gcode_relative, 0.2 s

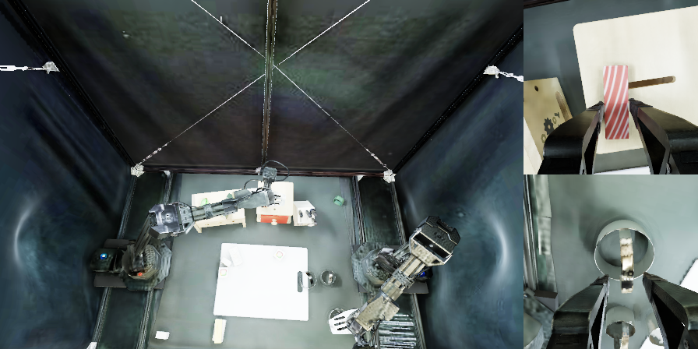R -188 -294 81, 0 0 -100, -23 97 0, 33. L 244 -9 132, 41 -6 -91, -15 -99 0, 23. Camera -210 16 1240, 46 -1 -89, 2 -100 2

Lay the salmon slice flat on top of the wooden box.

T1 G91 G1 X0.0 Y0.0 Z0.0 A0.0 B0.0 C0.0 S31.6
T2 G91 G1 X-0.1 Y0.3 Z-0.2 A0.0 B0.0 C0.0 S0.0
